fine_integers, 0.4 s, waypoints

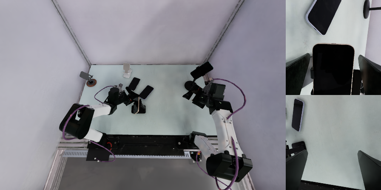R 255 -281 185, 70 22 -68, -24 -82 -51, 86. L 314 88 91, 62 -66 -43, 3 -52 85, 86. Camera -116 13 856, 51 2 -86, 1 -100 -2
25497,-28123,18459,-24857,5914,-9489,8640,31374,8779,9073,20351,4298,6863,8584

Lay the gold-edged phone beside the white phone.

25510,-28126,18484,-24853,5911,-9500,8640,31591,8242,8842,20241,4405,7010,8292
